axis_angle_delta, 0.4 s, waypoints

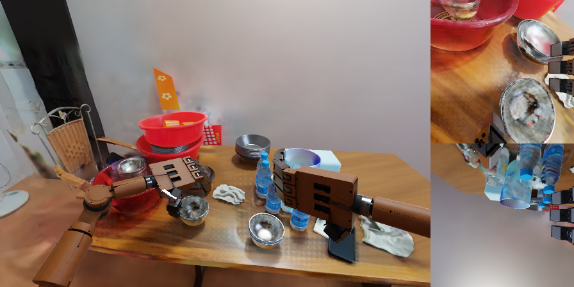R 570 -316 240, 61 -77 -19, -69 -40 -60, 114, tips -129 -30 147, -227 -163 110, -204 -195 108, -177 -221 95. L 668 147 86, 4 34 -94, 99 -12 0, 114, tips -131 41 142, -207 171 112, -182 200 110, -153 225 98. Base. Camera 76 -1 642, 89 2 -45, 1 -100 -2

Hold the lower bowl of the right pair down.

right position: 0.0 0.0 0.0; rotation: -0.11 -0.97 0.21 0.1; thumb: 0.0 0.0 0.0; index: 0.1 0.0 0.1; middle: 0.0 0.0 0.0; ring: 0.1 0.0 0.0
left position: -0.9 0.1 2.5; rotation: -0.28 0.93 -0.25 0.8; gripper: 11.4; thumb: 0.0 0.0 0.0; index: 0.0 0.0 0.0; middle: 0.0 0.0 0.0; ring: 0.0 0.0 0.0
base: 0.0 0.0 0.0
